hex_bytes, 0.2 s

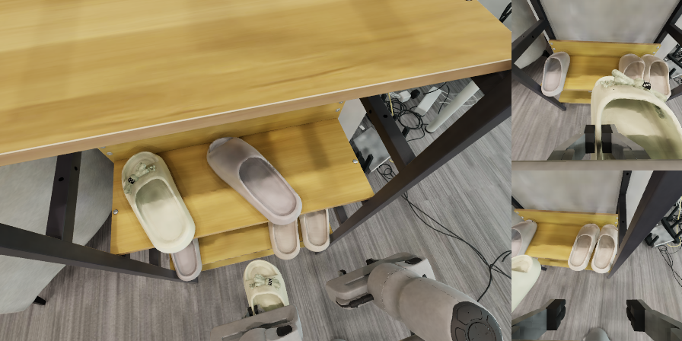R 235 636 57, -14 92 36, 94 2 33, 63. L -14 699 -33, -11 84 54, 97 -4 25, 7. Camera 1216, -1 89 45, 100 1 0

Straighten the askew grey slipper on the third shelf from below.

8887AA6BA8238807C142A74B7F394F8037C081CFFF
